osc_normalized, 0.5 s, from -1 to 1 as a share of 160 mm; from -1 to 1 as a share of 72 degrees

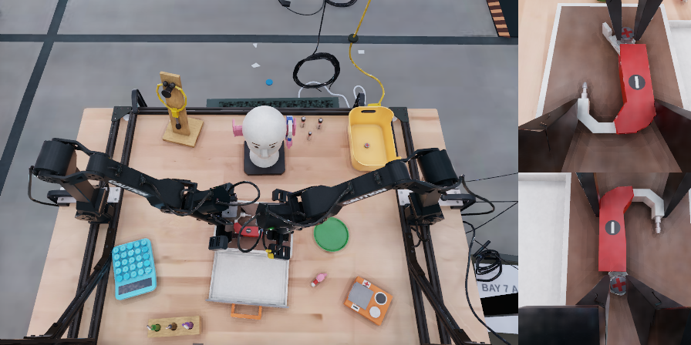R -54 -29 68, 3 43 -90, 100 -8 0, 15. L -35 51 59, -5 -64 -77, -100 7 1, 64. Camera -308 -17 1031, 40 2 -91, 1 -100 -1

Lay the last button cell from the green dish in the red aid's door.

[0.001, 0.003, -0.023, 0.002, -0.001, 0.000, 0.25, 0.000, 0.000, 0.000, 0.000, 0.000, 0.000, 0.40]
